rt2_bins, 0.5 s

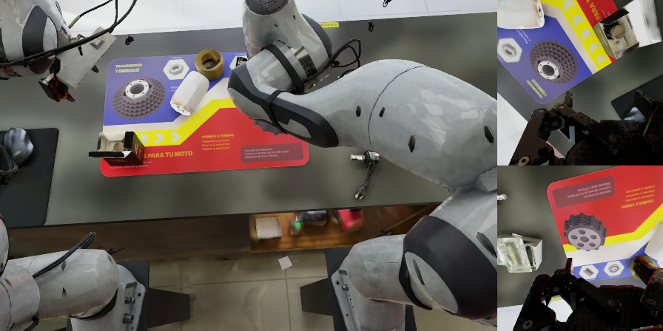R 440 -100 238, 14 -5 -99, 18 98 -2, 88. L 463 340 240, 0 1 -100, -84 54 1, 88. Camera -49 -32 1054, 33 -1 -94, -6 -100 -1

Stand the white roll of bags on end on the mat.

0 141 172 106 126 115 110 0 115 172 145 128 126 128 0
